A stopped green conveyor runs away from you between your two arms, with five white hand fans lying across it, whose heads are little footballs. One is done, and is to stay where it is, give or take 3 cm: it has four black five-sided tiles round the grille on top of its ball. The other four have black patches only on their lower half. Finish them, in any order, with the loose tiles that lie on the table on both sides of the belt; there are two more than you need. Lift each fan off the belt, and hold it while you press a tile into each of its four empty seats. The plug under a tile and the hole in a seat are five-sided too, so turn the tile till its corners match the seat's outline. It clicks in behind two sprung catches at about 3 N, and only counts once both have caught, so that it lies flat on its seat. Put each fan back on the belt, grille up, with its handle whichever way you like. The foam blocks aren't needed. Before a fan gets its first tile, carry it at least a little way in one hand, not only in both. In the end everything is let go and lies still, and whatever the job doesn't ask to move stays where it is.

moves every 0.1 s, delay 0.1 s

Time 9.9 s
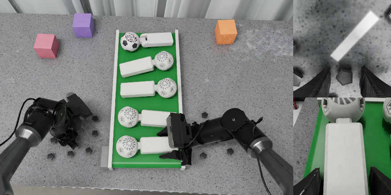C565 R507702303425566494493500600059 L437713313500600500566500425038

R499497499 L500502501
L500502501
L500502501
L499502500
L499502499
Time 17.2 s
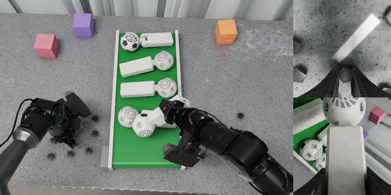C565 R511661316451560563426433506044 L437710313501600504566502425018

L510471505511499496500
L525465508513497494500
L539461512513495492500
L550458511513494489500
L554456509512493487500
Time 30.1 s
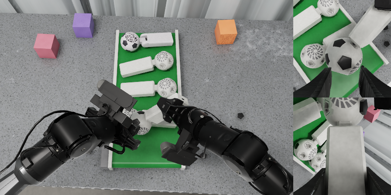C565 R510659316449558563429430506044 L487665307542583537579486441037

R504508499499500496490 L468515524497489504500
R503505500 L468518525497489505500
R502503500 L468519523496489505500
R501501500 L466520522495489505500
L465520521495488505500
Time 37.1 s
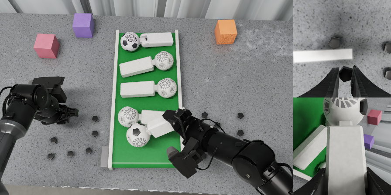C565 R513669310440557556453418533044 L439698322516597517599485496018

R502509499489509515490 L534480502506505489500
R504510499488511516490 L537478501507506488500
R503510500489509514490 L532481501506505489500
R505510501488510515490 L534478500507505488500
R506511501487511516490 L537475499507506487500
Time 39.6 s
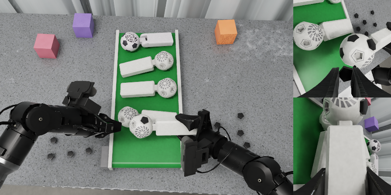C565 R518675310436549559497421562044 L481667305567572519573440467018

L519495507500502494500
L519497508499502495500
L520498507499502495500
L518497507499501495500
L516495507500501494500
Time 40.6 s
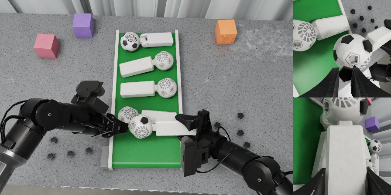C565 R518676310436549559497422562044 L485668306569571514571438466018

L507495505501499496500
L504497503
L501498501
hold
hold
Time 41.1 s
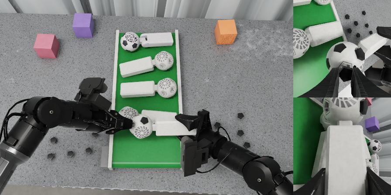C565 R518676310436549559497422562044 L487667307571569515569436466018

hold
L500502499
L501503498500501501500
L502503499
L502504499499501501500
L502505500
L502505500
L502504500499501501500
L502504500
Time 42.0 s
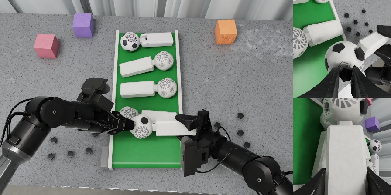C565 R518676310436549559497422562044 L488668307571569514569436466018

L501504500
L501502500
hold
L501501500
hold
L501501500500501501500
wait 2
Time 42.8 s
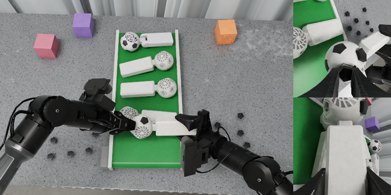C565 R518676310436549559497422562044 L489669307571570513569436466018

L500501500
hold
L500502500
L501502500499501501500
L502503500
L502503500
L503504499498501501500
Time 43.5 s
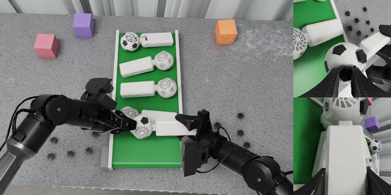C565 R518676310436549559497422562044 L489670308570570512569437465018

L504504499
L505504499
R500498500 L505504498498502501500
R500498500 L504503499
R499497500 L503502498
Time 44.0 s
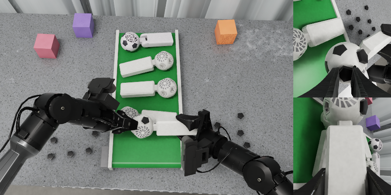C565 R518676310437550559497422562044 L490671308569571511570437465018

R499497499 L502502498
R499498499 L502502498
R499498499 L502502497
R499498500 L502501497
R499498500 L502501498
R499498499 L502501498
R499498500 L500500498500500499514
R499498500 L498498498
L497496498501499499506
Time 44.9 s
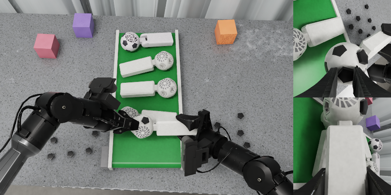C565 R518676310436550559497422562044 L491671308569571510569437465030

L495496498
L492493498502497498500
L490491498502496498500
L491492498502497498500
R502501501 L493493500502497498500
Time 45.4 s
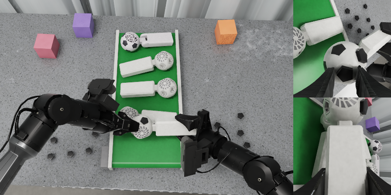C565 R518675310436549559497422562044 L490670307570571511569437464029

R502501501 L494495501501497499500
L494496502501497499500
L494496502501497499500
L494496502501497499500
L495497502
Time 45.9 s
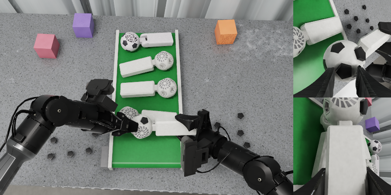C565 R518675310436549559497422562044 L489669307570570512569437464029

L497499501
hold
hold
hold
hold
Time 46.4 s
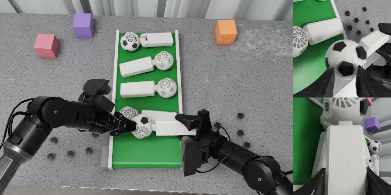C565 R518675310436549559497422562044 L488669307570570513569437465029

hold
hold
L501500500500500500477
L502500499499500500477
L503500499499501500489
L503501499
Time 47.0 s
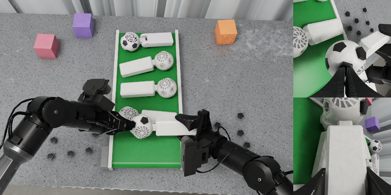C565 R518676310436549559497422562044 L488669307570570513569436466003

L505503500
L507505500498502501500
L506505501
L507506500498503501500
L508505500498503501500
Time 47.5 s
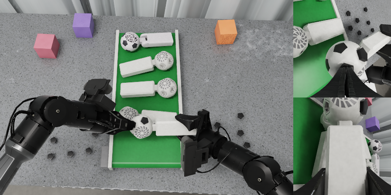C565 R518676310436549559497422562044 L489670307570570512570436467003

L507504499499503501500
L506503499
R499498500 L505502499
R499498500 L505502499
R499498500 L505502499
R499498500 L505502498
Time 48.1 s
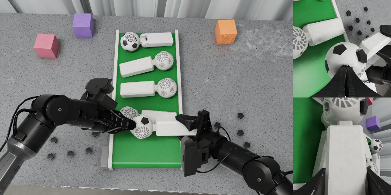C565 R518676310436550559497422562044 L489670308570570512570436467003

L504503498
R499498500 L503503497
R498498500 L502503497
R498498499 L502502497
R498498499 L502502497
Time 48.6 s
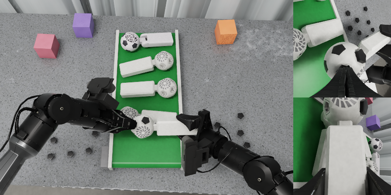C565 R519676310437550559496422562044 L490670308570571511569437465003

R498498499 L502501498
R498498500 L496496497500499499500
R498498500 L490490497502498498500
R498498499 L482482496505495497500
L473474497508492495500
R502501501 L470479502507490497535
R503503502 L470488507505490500535
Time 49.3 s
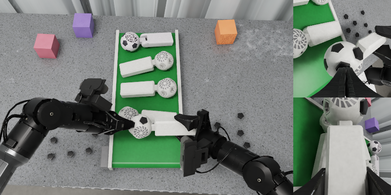C565 R517675310435549559498422562044 L485664307572567519569437465015

R503504501 L471507515501490506522
R503504501 L469521521498490511505
R502503501 L474521519497491511500
R502503501 L473526521496491512500
R502503500 L471528522495490513500
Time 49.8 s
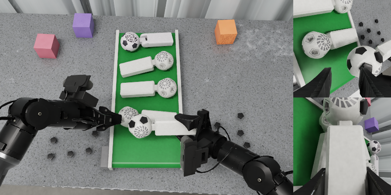C565 R517675310436549559498422562044 L477669312563574524577443472037

R502503500 L468529523495490514500
R501503500 L465530523495490515500
L462530522495490515500
L463527521496490515500
L460527520496490515500
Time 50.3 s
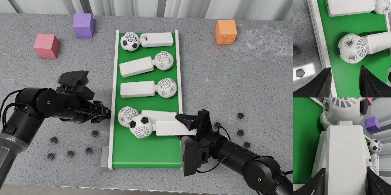C565 R518676310436549559497422562044 L467681320547585523588456484037

L458527518495490516500
L458525517495491515500
L456524515495491516500
L453523514495491517500
L453521512496491517500
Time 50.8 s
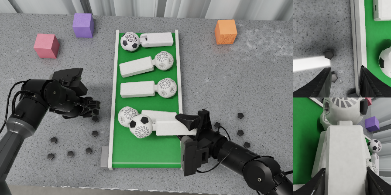C565 R518676310436549559497422562044 L455692326529594520596471495037

L451520511495491517500
L449520510495491518500
L452517508495492517500
L456517505495493516500
L460515503495495514500
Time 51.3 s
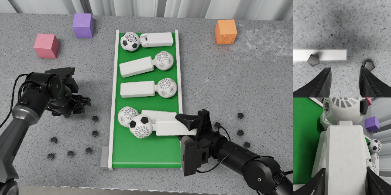C565 R518676310436549559497422562044 L443701330511598514599488505037

L464513501495495512500
L470511499495496510500
L475509498495497509500
L479507497496498508500
L480502497498498507500
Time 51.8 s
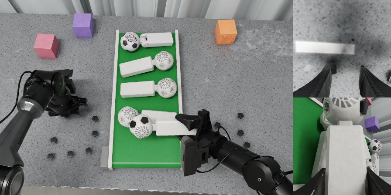C565 R518676310436549559497422562044 L438708331505600507600494508037

L480498497499498506500
L481496497500498506500
L481496497500498506500
L481495497500498506500
L481495497500498506500
L484496497500499505500
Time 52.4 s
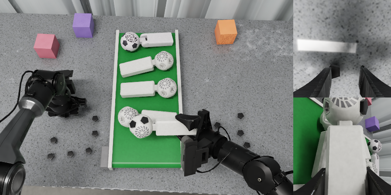C565 R518676310436549559497422562044 L436709331503600506600497508037

L490499497499499504500
L494503496498500502500
L497504496497500501500
L499507497496500501500
L499509497496500501500
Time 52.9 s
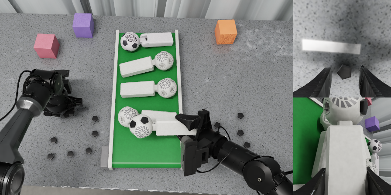C565 R518676310436549559497422562044 L434709331500600506600500509037

L499508497496500501500
L500505498
L500504498
L500503498
L500502498
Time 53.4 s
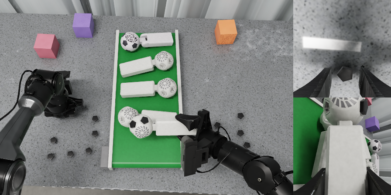C565 R518676310436549559497422562044 L434711331499600504600500509037

L500502498
L500502498
hold
hold
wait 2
L500500500500500500476
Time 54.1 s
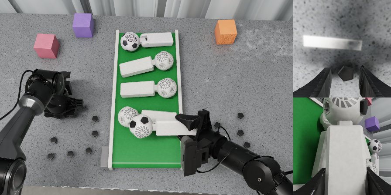C565 R518676310436549559497422562044 L433711330499600503600501509037

L500500500500500500476
L500500500500500500487
hold
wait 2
R498500498498501501490 L500500500500500500506
R496500497495501502490
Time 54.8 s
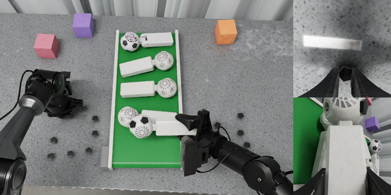C565 R518676310436549559497422562044 L433711330499600503600501509018

R493499495491503505490
R489498494487504508490
R486497493484506510490
R485497492482507511490
R486497492481508511490 L500496500502500500500
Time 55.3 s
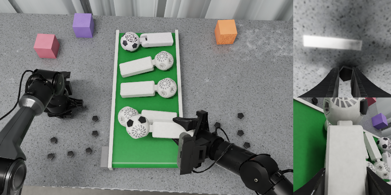C565 R515677307435554554509435576044 L433711330499600503600501509018

R487497492480509510490 L500491501503500499500
R487496492480510510490 L501487501505500499500
R487496493481511510490 L503483501506501499500
R488495494482512509490 L508478502508501498500
R489495495482512509490 L511476503509502498500
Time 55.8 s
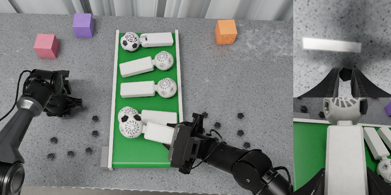C565 R510677303435561546527462589044 L434708331500600507600500509018

R490494495482513509490 L517474504510503497500
R490494495483513509490 L521472504510503497500
R490493496484514509490 L526471504511504496500
R490492497485515509490 L530471504511504495500
R491491498485516509490 L532470503511505494500
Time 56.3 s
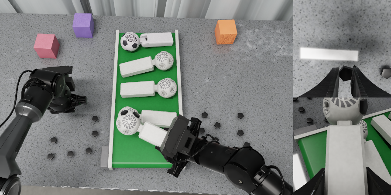C565 R506677300437566540547491588044 L441699331503599516600497505018

R491491499486516509490 L533470503511505494500
R491490500486517509490 L534469501511505493500
R491489501487517508490 L534468500511505493500
R492488502488517508490 L535467498511505492500
R492488502489518509490 L535467497511505491500
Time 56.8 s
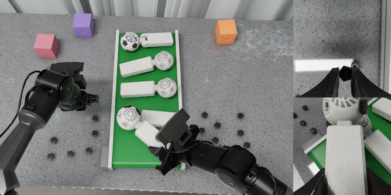C565 R503676298440570538567517572044 L452689330509596527600491498018

R492487503490518509490 L535467495511505491500
R492487503491518509490 L534466495511505490500
R493486504492519510490 L534466493511505490500
R493485505492519510490 L534465493511505490500
R493484506493519510490 L533465491510506489500
